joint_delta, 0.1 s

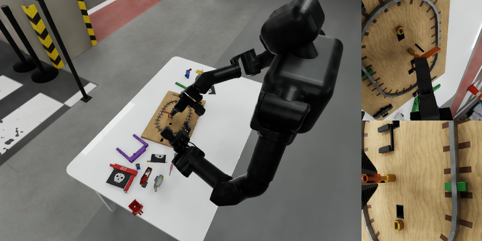R joints -43 -14 60 -73 98 -34 54, 534 4 61, 50 6 -86, -10 99 1, 12. L joints 2 34 -20 -93 52 28 -22, 433 95 85, 52 -74 -42, -45 -66 61, 100. Camera 49 745 1082, 31 -55 -78, -87 -50 0

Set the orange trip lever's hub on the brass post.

R501504504512507507491488
